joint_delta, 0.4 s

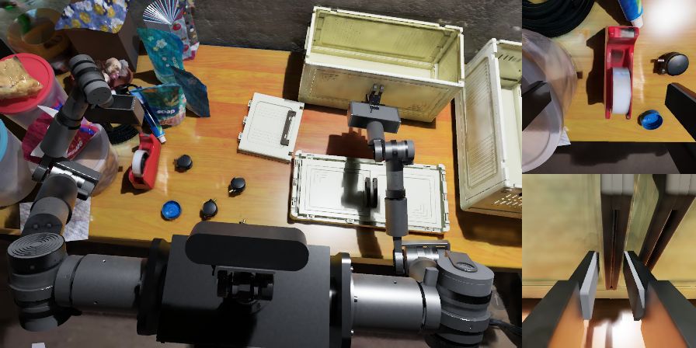R joints 123 -78 -100 -89 1 59 16, 672 -350 130, 88 -9 -47, -10 -100 1, 17. L joints -131 -69 120 -114 -51 133 -52, 457 408 208, -1 -1 -100, -1 -100 1, 80. Camera -45 -16 1236, 35 1 -93, 7 -100 2

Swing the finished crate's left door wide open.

R501500500501502501500495
